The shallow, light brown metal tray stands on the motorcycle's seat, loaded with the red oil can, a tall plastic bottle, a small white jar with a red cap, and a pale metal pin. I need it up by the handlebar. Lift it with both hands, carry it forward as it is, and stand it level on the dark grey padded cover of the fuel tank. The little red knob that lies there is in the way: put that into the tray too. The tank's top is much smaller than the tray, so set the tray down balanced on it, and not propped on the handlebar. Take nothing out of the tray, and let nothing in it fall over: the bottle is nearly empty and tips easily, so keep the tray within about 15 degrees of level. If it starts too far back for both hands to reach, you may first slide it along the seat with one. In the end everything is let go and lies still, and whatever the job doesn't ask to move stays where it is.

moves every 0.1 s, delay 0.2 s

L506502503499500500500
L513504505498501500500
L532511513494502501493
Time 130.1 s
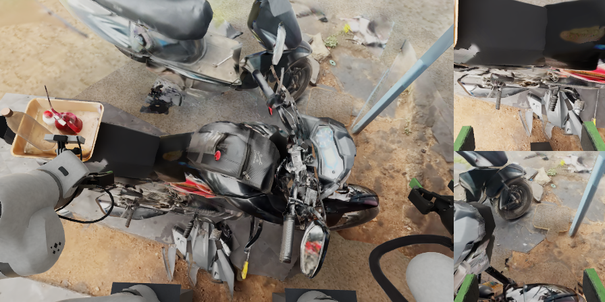C567 R626681308504554584600500496091e569649151 L408685313503588547600499497090e420638165

L550516521491503501493
L570521530488504501486
L582523538485505500492
L588525544484505500486
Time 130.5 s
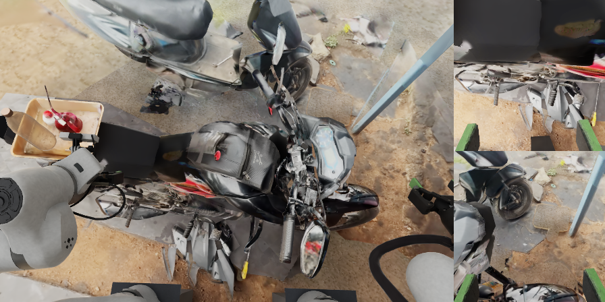C567 R626681308504554584600500496091e569649151 L418689315501591540600501494083e420632171

L590527547483505500493
L590528548483505500486
L591528548483505500493
L591528547483504499486
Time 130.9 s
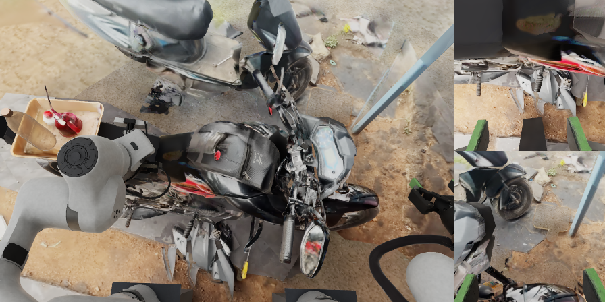C567 R626681308504554584600500496091e569649151 L442697325500597526599503488069e420620191

L592527544482504499493
L585530540483504500489
L577532537484503500495
L559534531489502501494
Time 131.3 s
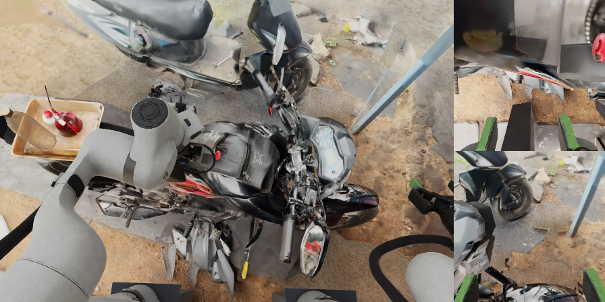C567 R626681308504554584600500496091e569649151 L468707336501599511598501483055e425613220

L543535525492501502500
L526527517496500502500
L516518511
L508506508
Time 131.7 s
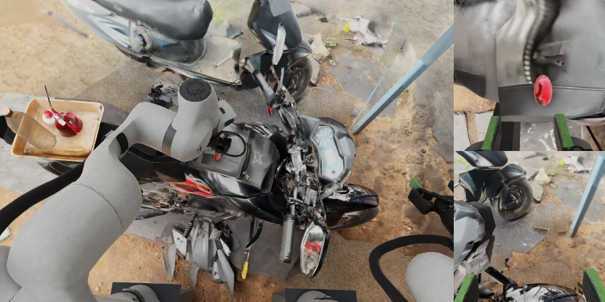C567 R626681308504554584600500496091e569649151 L484719343502600499598498480050e428614241

L504498506
L503495505503500502500
L502495504503500502500
L502495503502500502500
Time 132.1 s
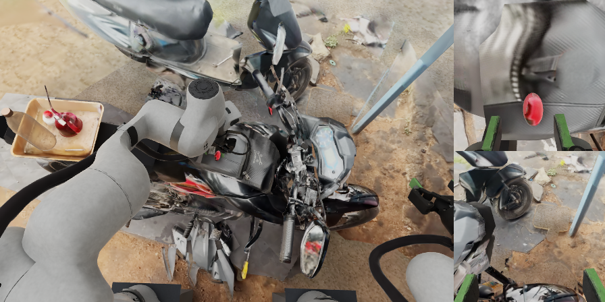C567 R626681308504554584600500496091e569649151 L486721344501600498598498480050e429615246

L502496502
L501497502
hold
hold
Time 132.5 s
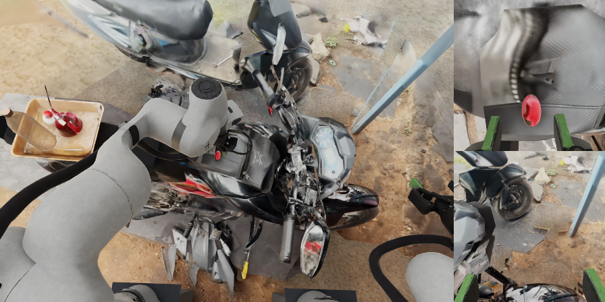C567 R626681308504554584600500496091e569649151 L487720344500600500598500480050e429615246

hold
hold
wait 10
R497500503497499501500 L500504500
R494500506494499503500 L500507499
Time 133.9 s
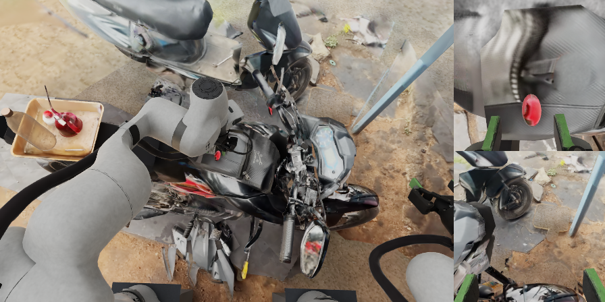C567 R626681308504554584600500496091e569648152 L486720344500600500598500480050e429615247

R483501514485498506500 L501514499
R475499522478497508500 L501520498501499500500
R461499531469498510493 L502523498
R452501538464499510493 L503524497
R442503541463502508490 L504520497
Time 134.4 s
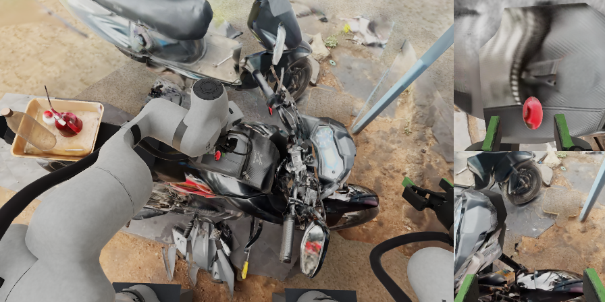C567 R618682310496566575600507499091e570642157 L486724344499600498598501481050e430616248

R435505542464504506500 L504515497
R430507538468507503493 L503509498
R427507532472509501495 L503505499
R424507525477511499492 L502503499503500499460
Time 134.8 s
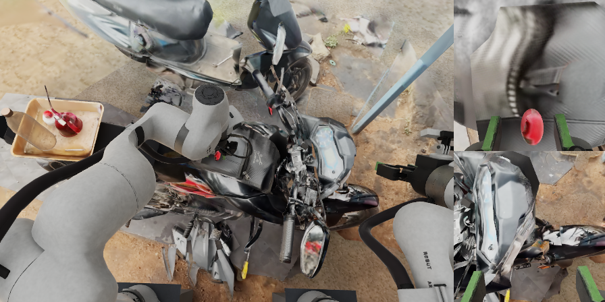C567 R599683320491588547599513493081e572627172 L486728344499600498598501481050e430616250

R422505520481511498495 L502503499503500499460
R421504514486512497493 L502503498502500499460
R421503511490512496500 L501502497501500499468
R421504507494512495493 L501502496500500499481
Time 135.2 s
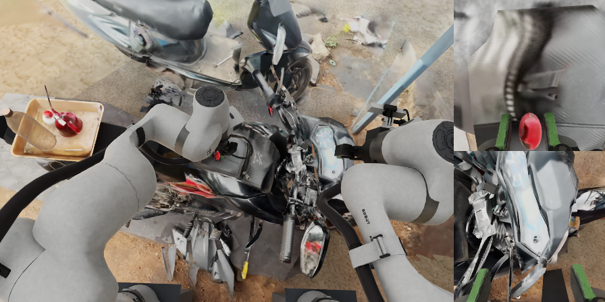C567 R576687326498596529598508481073e568619187 L487728344499600500598501481019e430616250

R422504504497511494500 L501502496500500500481
R424505500500511493492 L498496497500500500481
R426505498503510492495 L495491498
R430505497506509492492 L486474501
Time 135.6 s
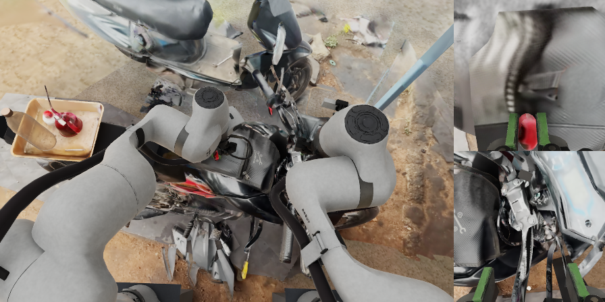C567 R551689327507597525595501470066e563616192 L487728344500600500598501481019e430616249

R432505498509508491500 L476457505
R434506499512507492493 L457444512499504501490
R435507499514506493500 L442437518498508501490
R437508499516504495493 L429451523497513502490
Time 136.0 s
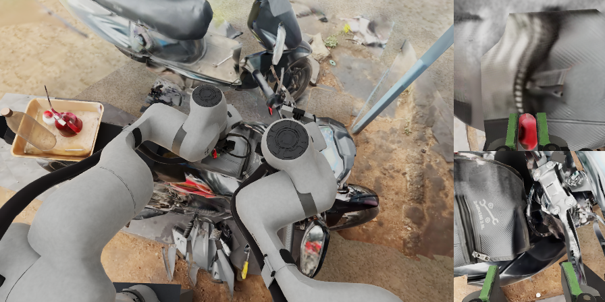C567 R529692325517594531593496462058e559617193 L483723346498600502598502481019e429615247

R439509499518503496500 L423468526496517502490
R441511500519501498492 L420487527495520503490
R443514500520500498495 L420498529495521505490
R443518501520498500492 L419503531495522506490
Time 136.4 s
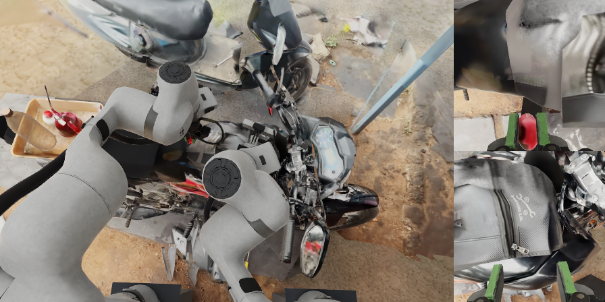C567 R509694323522587545591498459051e554618191 L460711354495600503595505468019e425614243

R443520502520497501500 L420505533495523506490
R441523504519496503493 L420506535495523506490
R440525507519495505500 L420507537496523506490
R435529511517494507495 L419507539496523506490
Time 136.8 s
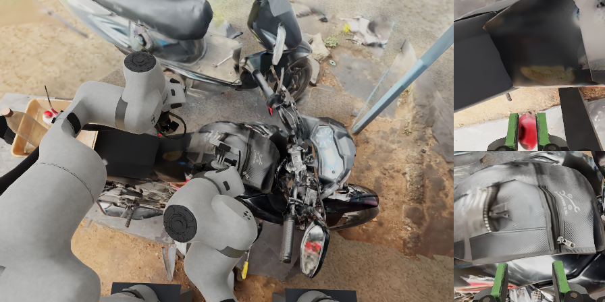C567 R489700322519576562593507463043e546620191 L436713361489599502585510449019e422615247

R432531514517493508500 L419507540497523505490
R425534520515493510500 L418507541497523505490
R420535525514493510500 L417507541497523505490
R415539532512493511500 L417507541497523506490
